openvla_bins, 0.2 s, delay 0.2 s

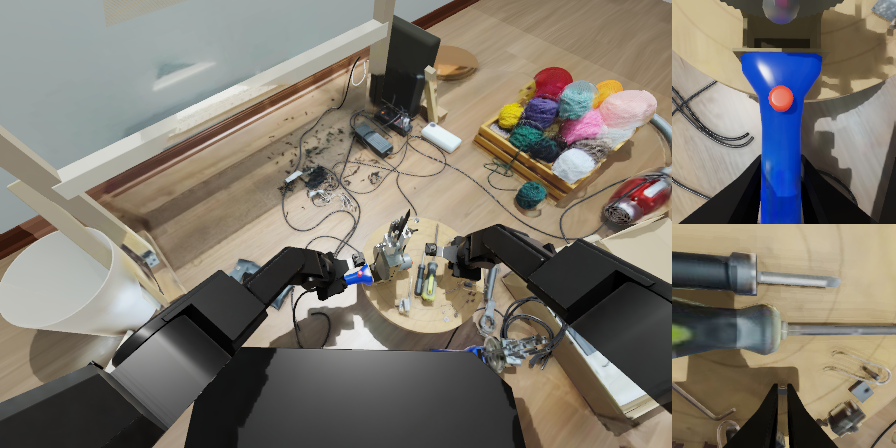R 313 113 801, -5 36 93, 21 -91 36, 7. L 15 151 775, 45 34 83, 27 83 -49, 27. Base. Camera 768, -1 -50 -87

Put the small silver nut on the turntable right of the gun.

128 128 128 128 128 128 0 128 128 128 128 128 128 44 128 128 128
